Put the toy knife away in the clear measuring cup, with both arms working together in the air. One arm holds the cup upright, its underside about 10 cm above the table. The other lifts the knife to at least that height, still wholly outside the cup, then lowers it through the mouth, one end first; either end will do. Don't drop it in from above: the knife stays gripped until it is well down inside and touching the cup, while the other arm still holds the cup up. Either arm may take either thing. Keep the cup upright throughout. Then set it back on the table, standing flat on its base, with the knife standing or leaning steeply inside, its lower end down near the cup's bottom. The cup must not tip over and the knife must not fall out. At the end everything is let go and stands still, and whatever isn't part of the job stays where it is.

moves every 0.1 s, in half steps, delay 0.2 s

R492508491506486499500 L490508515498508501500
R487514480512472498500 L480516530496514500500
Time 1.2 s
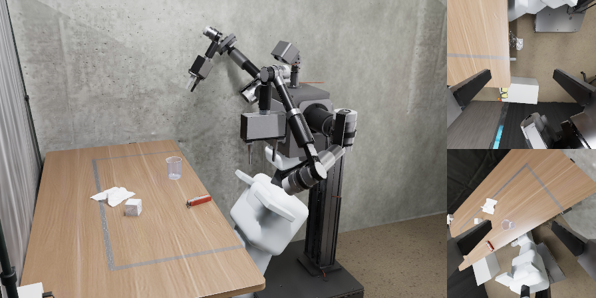C520 R457614784449583479522536591082e496575885 L534636592499600495594503535082e568628549

R479526471516460496500 L471524542496520500500
R472534463518450492500 L464530550494526501500
R468540459516444491500 L458536560491532500500
R466542455510442490500 L455540567491534500500
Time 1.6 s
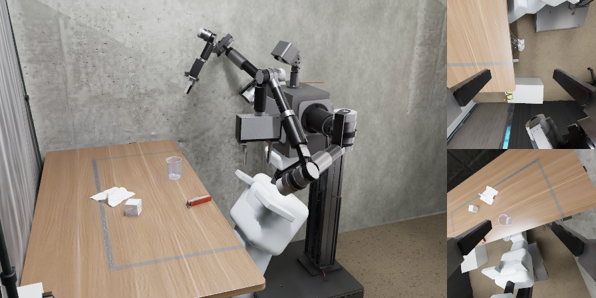C520 R452619778458587476493524597082e491578882 L528641600496600492598506521082e561630553

R466546455505442488500 L453542568491534500500
R465548453502442487500e460526474 L453542568491534500500
R465554453496446489500e459534475 L454542569491534500500
R464556452489448488500 L453542568489534501500
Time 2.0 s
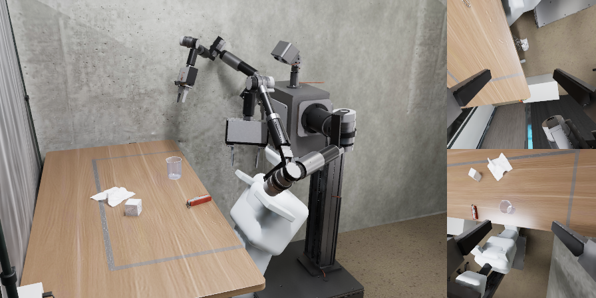C520 R445629768479591465451521585082e482584878 L517650615491599487600508495082e549634563

R466560452484448488500 L455544567489534501500
R466562452479450491500 L455546567491534500500
R468564456474454494500 L455546567491534500500
R471570457470456496500 L456546564491534500500
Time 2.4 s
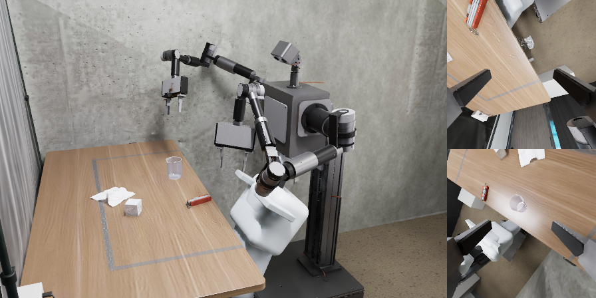C520 R438642758503587451423533555082e473596873 L506660629485598483595509469082e540638573

R477572460463460500500 L457548563489534501500e469520552
R479572463461462504500 L456548564489532501500e470520553
R486574471459466509500 L457550566491532500500
R488572475457470513500 L456552561489534501500
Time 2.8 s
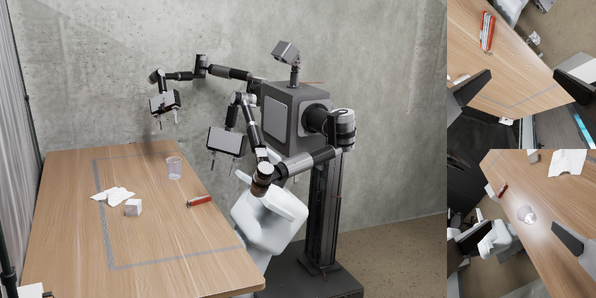C520 R433656749521571433410541515082e468612871 L496670643479596481584508446082e534641584

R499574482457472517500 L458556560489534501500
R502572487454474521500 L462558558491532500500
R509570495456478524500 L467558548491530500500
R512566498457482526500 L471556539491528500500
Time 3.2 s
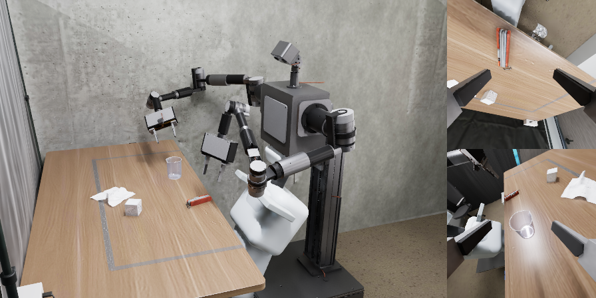C520 R432671744530549418405526480082e469631872 L486681657472594481567505426082e530644592

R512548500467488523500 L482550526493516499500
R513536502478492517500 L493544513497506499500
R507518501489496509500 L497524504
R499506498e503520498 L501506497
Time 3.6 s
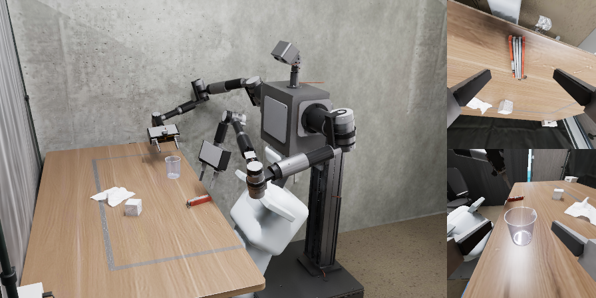C520 R434682744532532411406500467082e472644873 L481692664469593482556503417082e528647596

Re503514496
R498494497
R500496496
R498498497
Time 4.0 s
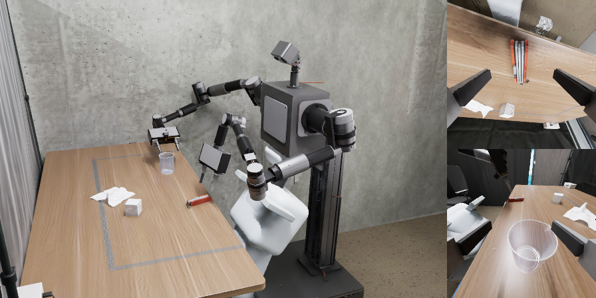C520 R434682745531531410406500467082e473647874 L482693664469593482556503417082e529648597

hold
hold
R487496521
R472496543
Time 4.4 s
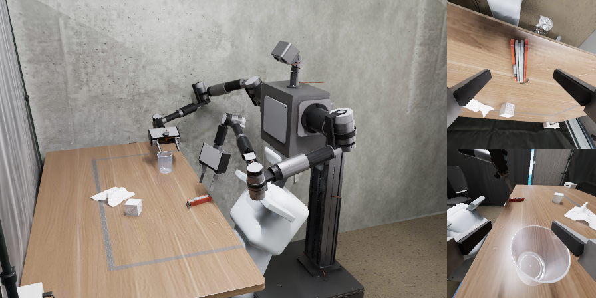C520 R434683745532531410406500467082e473647874 L482693664469593482556502417082e528648596

R454494565
R445490577
R450492567e503510501
R461494554e503516496
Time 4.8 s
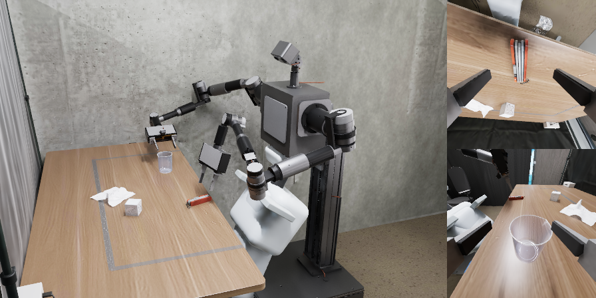C520 R427682757533531411406501466082e474646875 L482693664469593482556502417082e528648596

R476494527
R492500507
hold
hold
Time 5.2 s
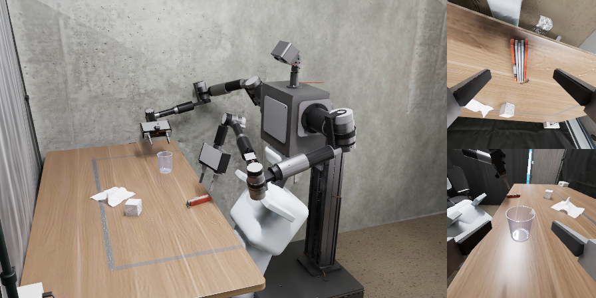C520 R420680765531532410405500467082e474647875 L482693664469593482556502417082e528648597

hold
R507520487 L500516504500500500473
R511540475 L500532509500500500474
R519556457 L501542506499500498492
R525564442 L502546503
